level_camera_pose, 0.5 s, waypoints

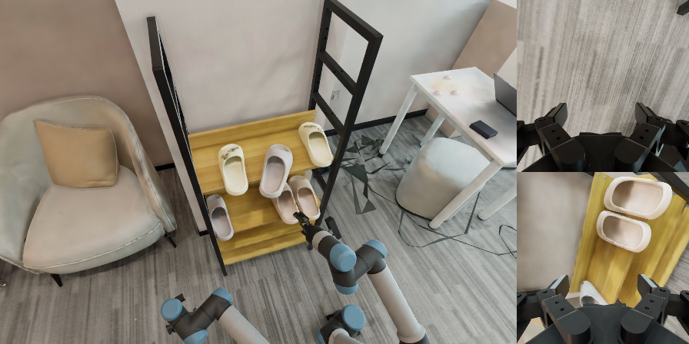R 168 998 539, -35 56 75, 42 81 -41, 85. L -324 1389 242, 0 100 0, 85 0 53, 85. Camera 1714, 0 78 63, 100 0 0
R542749385465556575542581459085 L419847310500600500585500553085

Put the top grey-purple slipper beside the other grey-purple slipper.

R521719379472518594511598484085 L416848299500600500576500565085
